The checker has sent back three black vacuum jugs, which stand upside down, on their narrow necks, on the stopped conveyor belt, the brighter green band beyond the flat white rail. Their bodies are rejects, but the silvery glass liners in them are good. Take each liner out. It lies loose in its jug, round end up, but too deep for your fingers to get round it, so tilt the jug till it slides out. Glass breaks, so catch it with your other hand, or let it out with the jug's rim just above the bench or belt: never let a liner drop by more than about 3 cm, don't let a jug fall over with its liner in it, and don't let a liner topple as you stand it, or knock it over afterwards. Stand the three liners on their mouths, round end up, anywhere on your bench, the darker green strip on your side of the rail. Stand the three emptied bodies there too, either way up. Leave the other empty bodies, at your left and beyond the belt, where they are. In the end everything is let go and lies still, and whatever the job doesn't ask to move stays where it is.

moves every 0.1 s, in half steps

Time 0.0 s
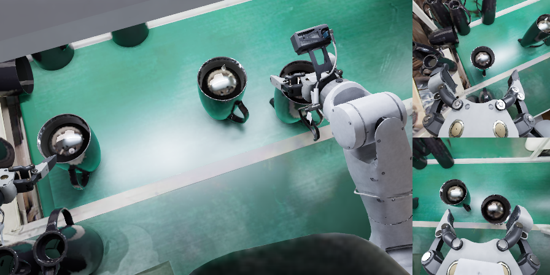C570 R550684358472560575594502534121e597693257 L410674306506558581600501492121e409686193

Re526488505
Re553472509
R506498502e565462511
R508498502e563456511
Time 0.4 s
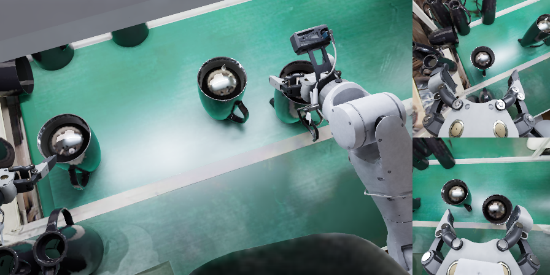C570 R549684358471560575594503534121e605688258 L410674306506558581600501492121e409686193

R506498502e561452511
R506498502e559448511
R506498502e555446511
R508498504e551442511
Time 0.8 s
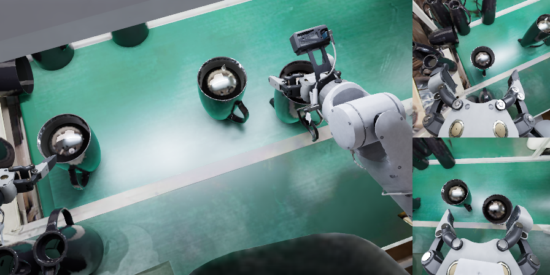C570 R549684358471560575594503534121e616679260 L410674306506558581600501492121e409686193

R508498504e547440512
R508498504e545436510
R508498504e541434510
R510496503e537430510
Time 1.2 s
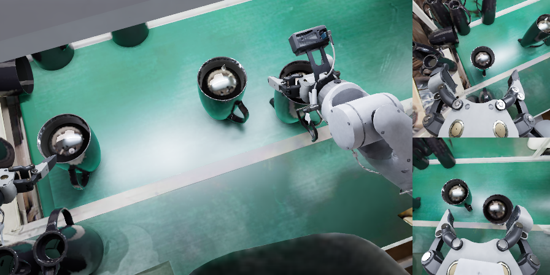C570 R548684358471560574594503534121e624666262 L410674306506558581600501492121e409686193

R510496503e530430508
R510494503e526428509
R508494504e522426509
R508492506e518424509
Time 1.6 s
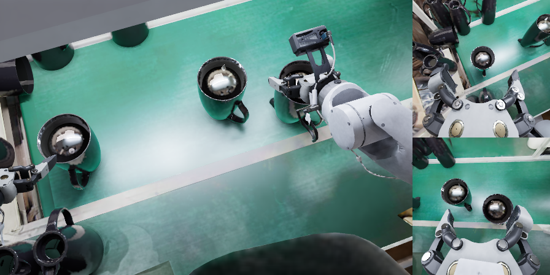C570 R548685358471560574594503534121e629652264 L410674306506558581600501492121e409686193

R508492506e512424507
R510492505e508424506
R510492505e504424506
R508490506e498422506
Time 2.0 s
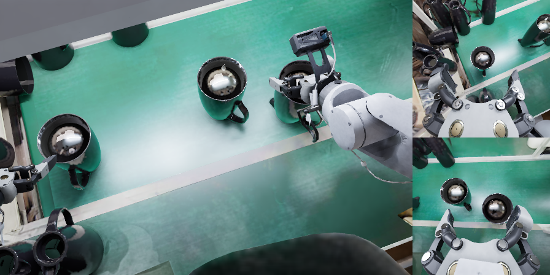C570 R549685358472561574594503534121e630638266 L410674306506558581600501492121e409686193

R506490506e492422506
R502488504e488424507
R502490504e482424505
R500490504e478426505
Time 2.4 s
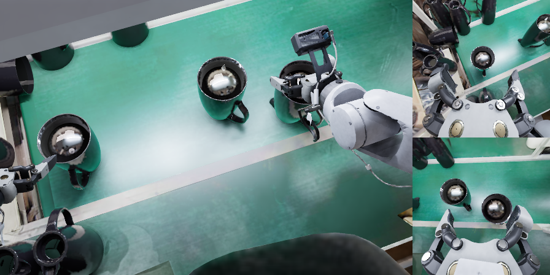C570 R549685358472560575594503533121e628624267 L410674306506558581600501492121e409686193

R502492504
R502492504
hold
hold
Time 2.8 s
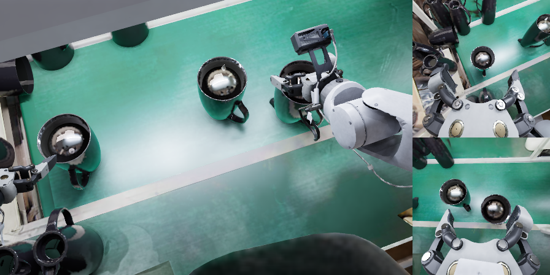C570 R550684358472560575594501534121e626619267 L410674306506558581600501492121e409686193

hold
R484510499500506508460
R468520498499510518460
R453546488495518528460
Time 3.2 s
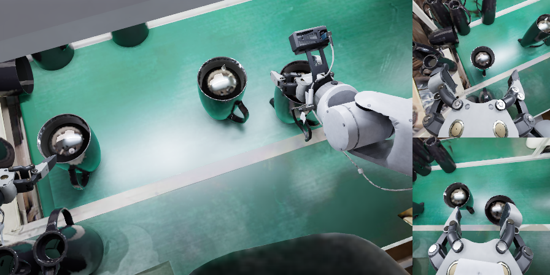C570 R546685359472557577596510527085e625623270 L410674306506558581600501492121e409686193

R449562483494528538460
R438598467490534535460
R436622457487538527471
R433638447489536513486
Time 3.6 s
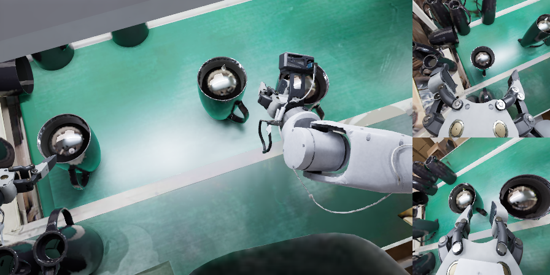C570 R536703354482554582595532500038e616639278 L410674306506558581600501492121e409686193

R441642445488534503500e402598547
R447636445490532495500e388588538
R455624452495532484500
R464606460495528482500
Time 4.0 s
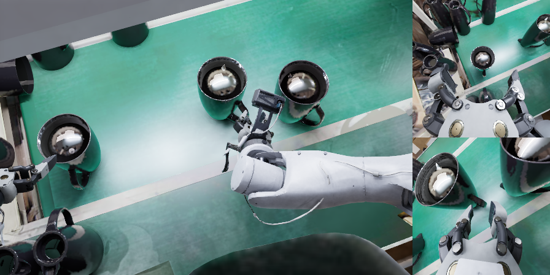C570 R529727346507557582593526474036e596657284 L410674306506558581600501492121e409686193

R470590465495524482500e392556506
R483560483499516486500e418518508
R486536495501506490500
R494514500
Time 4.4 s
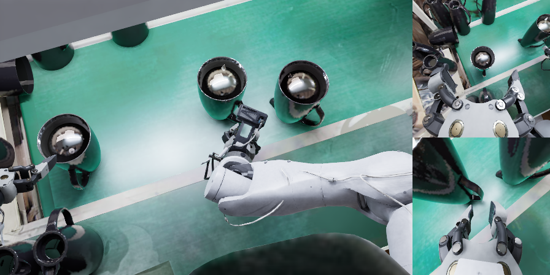C570 R526738343520557580592518465036e582664285 L410674306506558581600501492121e409686193

R498506498
R500504496
R500504498
R500504498
R500504496
R502504496
R502504496
R500504498
R502504498
R502504498
R502504496
R500504496
R507520518
R514538539
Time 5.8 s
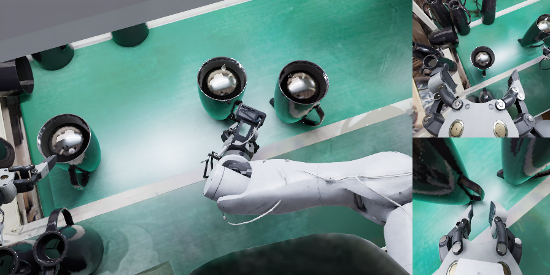C570 R526740345520557580592518465036e580664285 L410674306506558581600501492121e409685193

R521542549 Le475474479
R518540547e470488506 Le467466474
R514534537e468484508 L498506496
R508518536 L500504498
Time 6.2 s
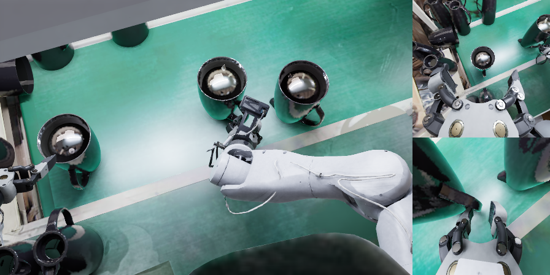C570 R529748354520557580592517464036e576663286 L410674306506558581600501492121e405681190

R503508520500500500465
R500502506500500500465 Le479476485
R498500500500500500478 Le477472483
R498500500500500500488 L500506498
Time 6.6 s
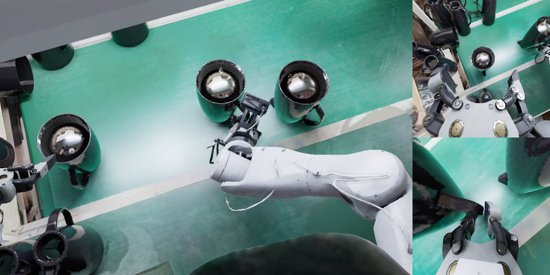C570 R530748356520557580592517464013e574662286 L410674306506558581600501492121e402678188

R498500498500500500488e490488505 L502504500
R498500498500500500489e490486505
R500476502500494492490 L522514501490506503500e474468503
R504456504499490486490 L546528500478512505500e459450516
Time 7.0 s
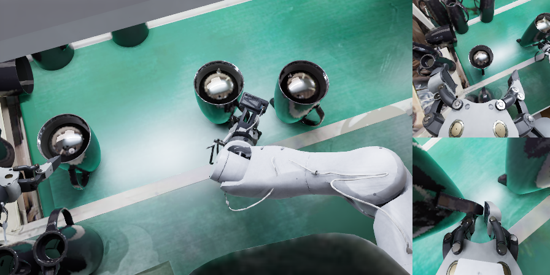C570 R530746355521557579593514466012e573658287 L413676306508562578599501490121e400675190

R511436515499482472490 L574546500464524508500
R515428525498476462491e489416521 L592556503458532508500
R512422535500472458491e473402517 L607564508460534506500e473450594
R504418540502466454491 L615570512464534504500e497476602
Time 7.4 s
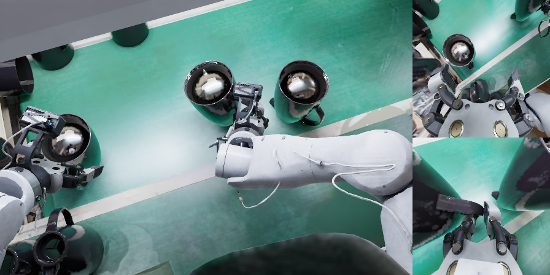C570 R533734359522554581598486483010e571644290 L433689307519582555595498469121e394666204

R496420540500464454491 L611574512472532501500
R492424540500466456491 L615574518482532495500
R486424543502466456491e423402482 L595574523497530490500
R480426543500464456491e406406471 L578570528509528487500e513514515
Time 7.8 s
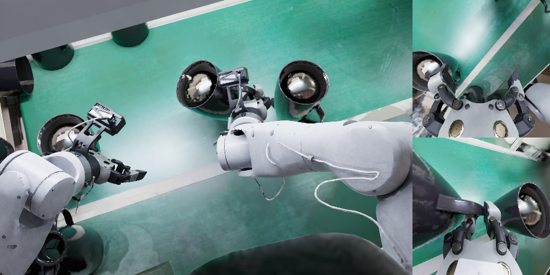C570 R532723365518552584590457507010e561628289 L454703311534584543585492448121e400671216

R472424545502462454491 L545564528521524487500e499508482
R468428548504462456491 L522558531533522486500
R464442544502462458491 L508558534531512488500
R462448544502462458491 L506558536524506493500
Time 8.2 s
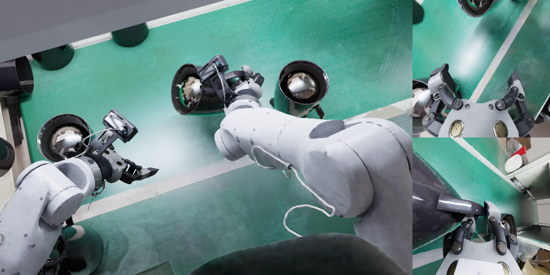C570 R526712373509549587567432531010e547618282 L459714319547569555577499436121e401674212

R456456544504460458491 L514546529512504495500
R454462544506460460491 L517536521
R450474541506460462491e486514497 L511516513
R448486539506458462491e498522504 L506502506
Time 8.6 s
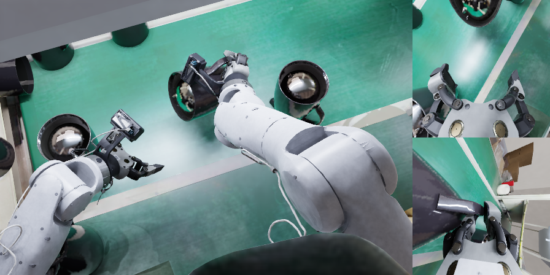C570 R515706382496546589532416544010e540619279 L461719323548567556576500435121e404678213

R452506531506462468491
R453512528510462467491
R455524518513464473491
R461530512513470479491e511550515
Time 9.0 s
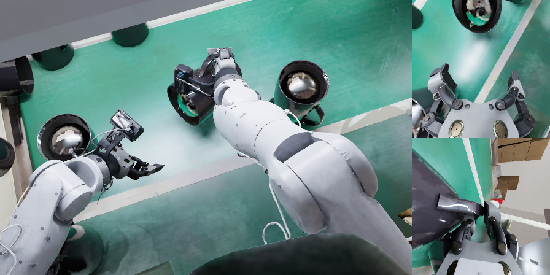C570 R505709386481542589501410543010e538626279 L461719323548567557576500435121e404678214

R478536505509482487491e523544519
R494536506504494498491
R502522504
R502506502
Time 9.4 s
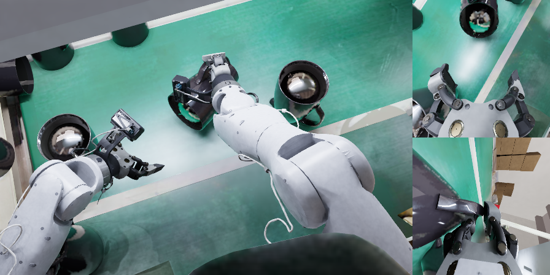C570 R502715386477541589495409541010e540633281 L461719323548567557576500435121e404678214

R502496504
R502496506
R502496506
R504496504
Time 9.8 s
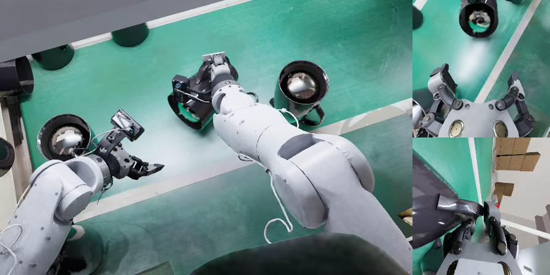C570 R502715387477540589495409540010e540633281 L461719323548567557576500435121e404678214

R504498502
R504496504
R502494504
R502494504
R502494504
R502494504
R502494504
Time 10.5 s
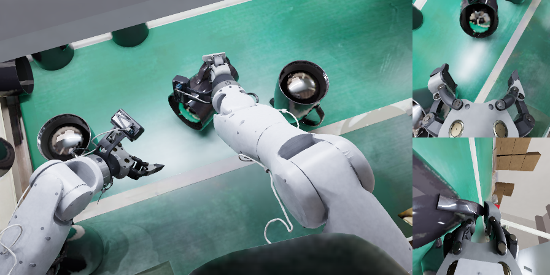C570 R503715387477540589495409540010e540633281 L461719323548567557576500435121e404678214

R496492496506498494491
R487490487509496487491
R472492469517496479491
R462494460525498475491e467514480
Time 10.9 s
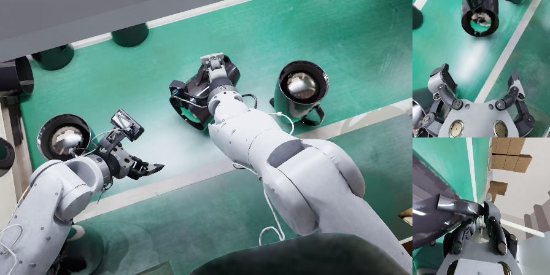C570 R500712384481533593484406530010e536633279 L461719323548567557576500435121e404678214

R456496454527496475491e469520480
R459502452521498481491
R460494454521498481491
R462492456519500483491
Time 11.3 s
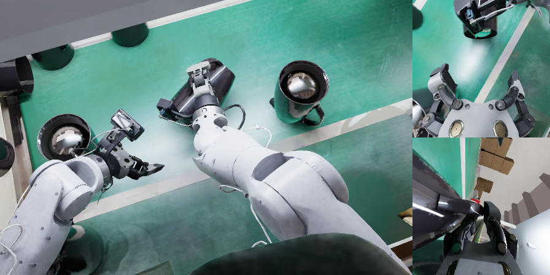C570 R493709376484518597469406512010e532636276 L461719323548567557576500435121e404678214

R468494462515500485491
R472496467513500489491
R483498481510500493491
R491502488504500496491
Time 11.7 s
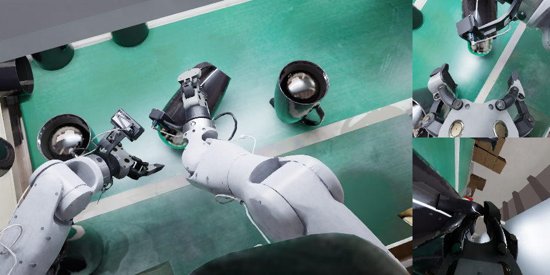C570 R489707371485510598462408504010e532639276 L461719323548567557576500435121e404678214

R506502506
R517506519e531510522
R538506542e550514533
R561508557496504502491
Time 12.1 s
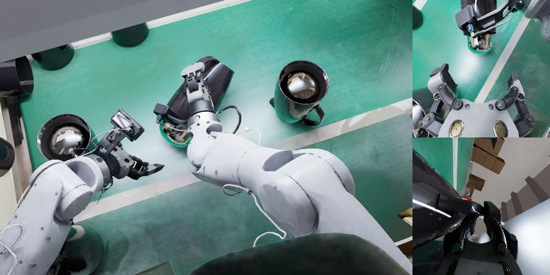C570 R492707376484510598461408503010e538640280 L461719323548567557576500435121e404678214

R570508568496504502491 L513520515
R570508574496502504491 L528540533
R568506571496502504491e557526525 L538552540
R565506565496502502491e553526521 L540552544
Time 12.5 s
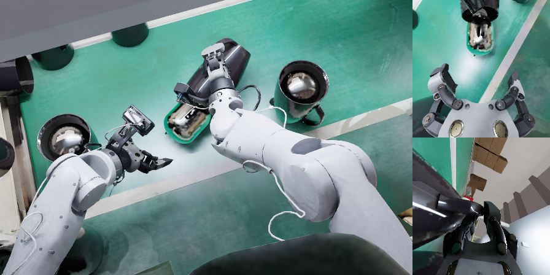C570 R504707390484512598462408505010e547644284 L466727330548567557576500435121e410681219

R553506551494504504491 L530540533
R542506538494504504491 L521526521
R519506517496502504491 L507512512
R510506503 L504504502
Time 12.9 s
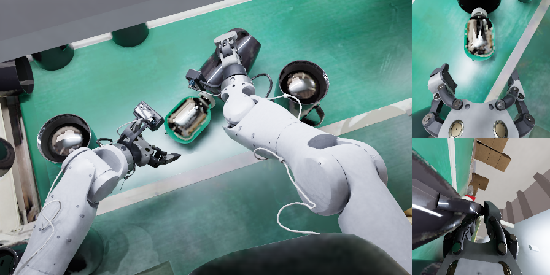C570 R511707397485514598465407507010e552646286 L470732334548567557576500435121e414683224

R500508498
R500508498
R500508498
R500508496
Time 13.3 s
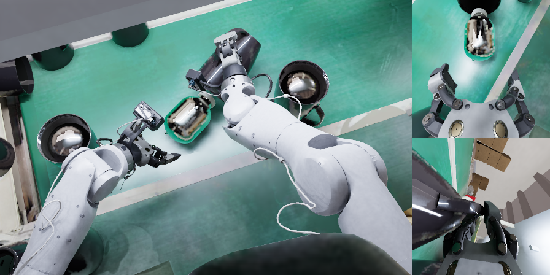C570 R511707397485514598465407507010e552646286 L470732334548567557576500435121e414683224

R500508496
R500506498
R500504498
R500506498
R500506498
R500504498
R500506498
R500506498
R500506498
R500506498
R500506498
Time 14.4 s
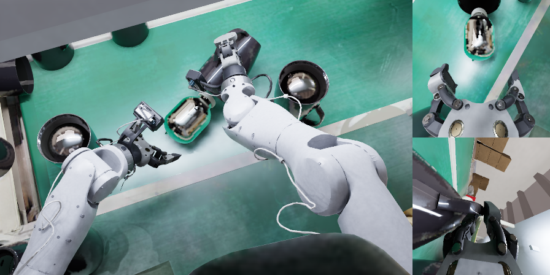C570 R511707397485514598465407508010e552646286 L470732333548567557576500435121e414683224

R500504498
hold
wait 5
R510478503496496502491 L511510519
R518454505492494504491 L524518537502498500500
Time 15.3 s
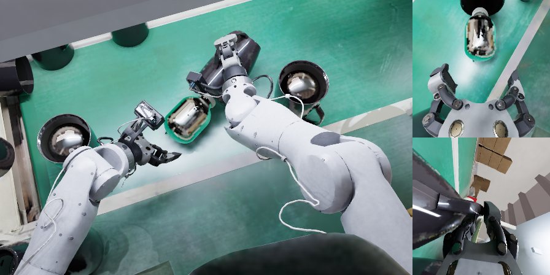C570 R512707396483517597465407510010e555642287 L471733336548567557576500435121e416683226

R528430491485488513491 L541528554
R524426469473480521491 L545534560
R527438447463478526491 L541538552
R525448435457480528491 L536540542
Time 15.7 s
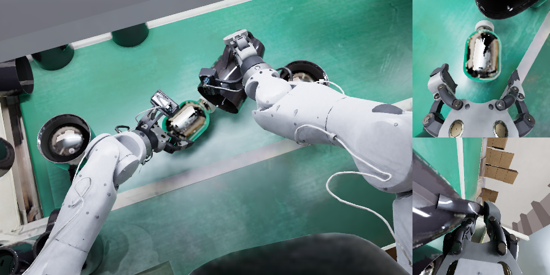C570 R516697388465534587476407527010e570620288 L479740346548566558577501436121e426684235

R524466413453484526491 L530544536
R523474399451488527491 L530544533
R524492385451494527491 L521532525
R528504378451500527491 L515522517
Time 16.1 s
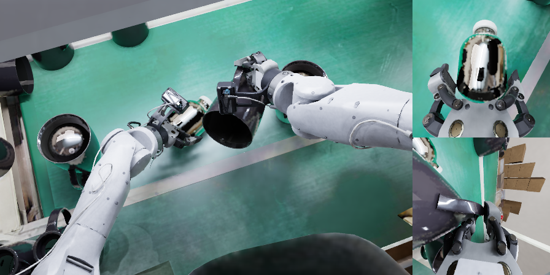C570 R520695366451555568489419558010e590606283 L483748352548566558577500436121e434683242

R529520372451502527491 L507508510500500502460
R532528374453506526491 L504502504500500502460
R536542376453510524491 L502502502500500500460
R540550378455512524491 L502502502498500500460
